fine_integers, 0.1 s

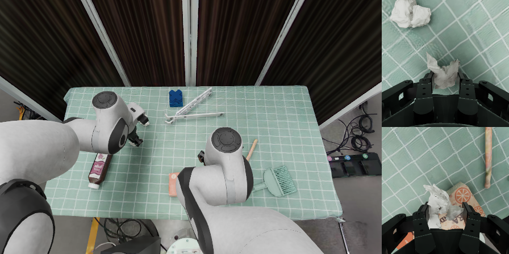R 366 -88 109, 0 -1 -100, -55 -83 1, 49. L 491 244 52, -1 0 -100, -62 -78 1, 33. Camera 200 -11 881, 40 2 -92, 4 -100 0
36616,-8821,10857,30005,-9002,85,4894,49100,24382,5248,29631,-10361,-159,3309

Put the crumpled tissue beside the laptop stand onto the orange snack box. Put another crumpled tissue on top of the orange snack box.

34635,-10195,11017,30061,-9061,48,4224,49103,24382,5252,29624,-10355,-161,2679
